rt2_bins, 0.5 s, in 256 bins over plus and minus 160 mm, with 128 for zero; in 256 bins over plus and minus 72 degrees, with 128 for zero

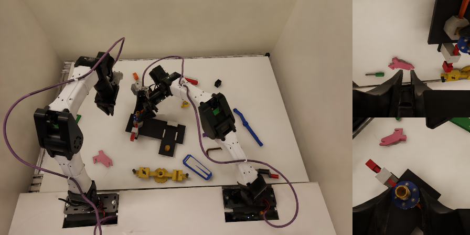R 334 131 112, -47 84 -29, 88 48 -4, 40. L 333 235 156, 6 -2 -100, -18 -98 1, 12. Camera -169 -24 945, 51 -1 -86, -4 -100 -1

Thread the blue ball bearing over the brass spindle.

0 129 127 128 128 128 128 175 128 128 128 128 128 128 218
